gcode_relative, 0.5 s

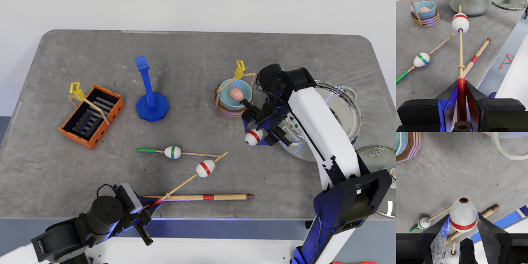R 334 -167 156, -6 20 -98, -74 -67 -9, 41. L 151 96 132, 47 -64 -61, -80 -60 0, 13. Camera -6 -1 852, 45 -1 -89, 1 -100 2

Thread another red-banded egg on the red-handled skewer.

T1 G91 G1 X-10.0 Y24.7 Z-4.8 A0.6 B1.0 C-2.9 S0.0
T2 G91 G1 X0.0 Y0.0 Z0.0 A0.0 B0.0 C0.0 S0.0
